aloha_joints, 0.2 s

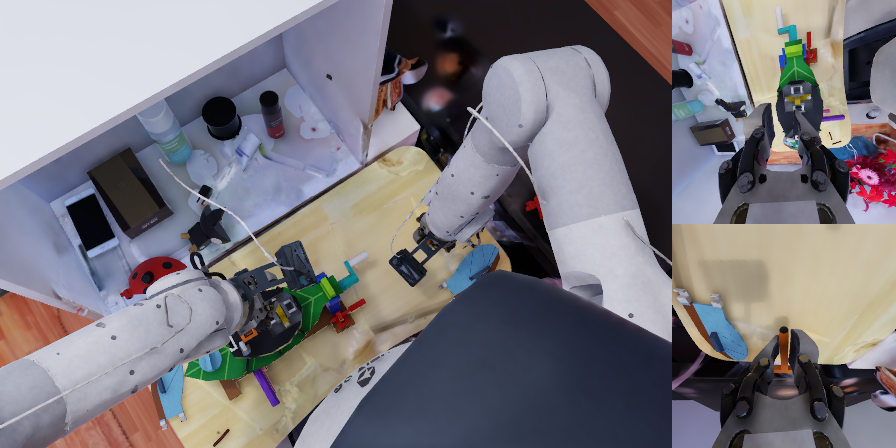R joints 10 -69 -90 -105 -28 6 11, 280 -302 34, 6 0 -100, 99 15 6, 12. L joints -23 -67 50 -115 15 -9 -17, 324 39 251, 5 -40 -91, -98 17 -13, 25. Camera 131 39 1150, 25 -17 -95, -57 -82 0
[-0.402, -1.164, 0.870, -2.011, 0.270, -0.162, -0.297, 0.20, 0.168, -1.207, -1.569, -1.835, -0.486, 0.098, 0.191, 0.09]

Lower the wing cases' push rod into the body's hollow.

[-0.414, -1.161, 0.881, -1.976, 0.411, -0.233, -0.212, 0.21, 0.194, -1.259, -1.612, -1.914, -0.604, 0.198, 0.219, 0.00]
